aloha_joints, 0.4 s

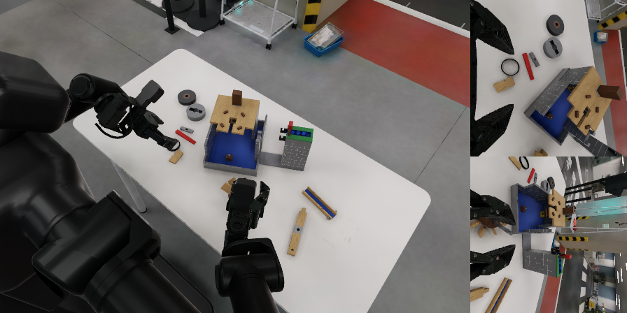R joints -5 -85 52 -129 -59 -11 -23, 408 -215 144, 79 42 -44, 46 -89 0, 43. L joints -11 32 -20 -128 96 68 73, 396 118 104, 55 -15 -82, -25 -97 0, 95. Camera 17 -490 976, 42 37 -83, 65 -76 -1
[-0.189, 0.555, -0.352, -2.235, 1.683, 1.187, 1.280, 1.00, -0.089, -1.488, 0.900, -2.253, -1.037, -0.189, -0.396, 0.45]

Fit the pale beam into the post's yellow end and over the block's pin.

[-0.189, 0.555, -0.352, -2.235, 1.683, 1.187, 1.280, 1.00, -0.026, -1.609, 0.956, -2.217, -1.054, -0.322, -0.357, 0.45]
